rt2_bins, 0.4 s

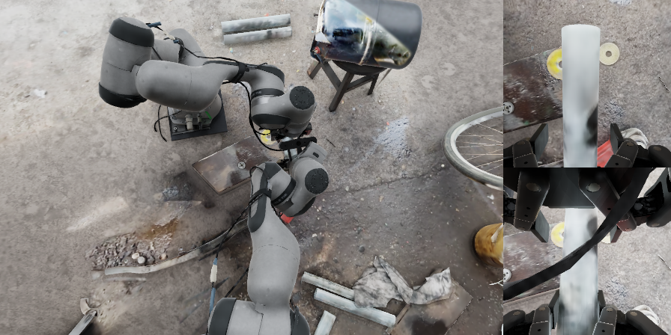R 290 167 213, -1 43 -90, 100 0 -1, 43. L 290 240 235, 0 0 -100, 100 -1 0, 71. Camera 88 -129 1465, 4 23 -97, 98 -18 0

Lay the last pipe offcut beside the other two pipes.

0 128 128 128 128 128 128 246 128 128 114 129 127 128 165
